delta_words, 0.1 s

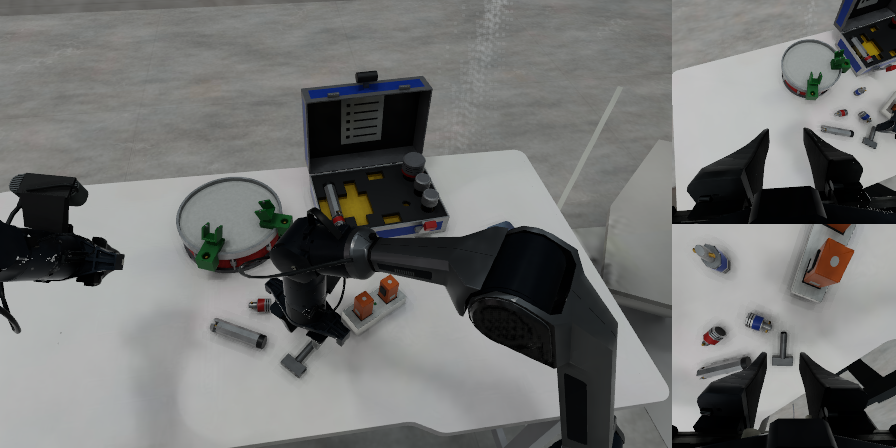R -32 659 343, 0 100 0, 79 0 -61, 39. L -320 518 378, 7 81 58, 99 0 -11, 43. Camera 723, 1 76 65, 100 -2 0

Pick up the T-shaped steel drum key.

R down 4 near 1 close 6 L right 0 open 1
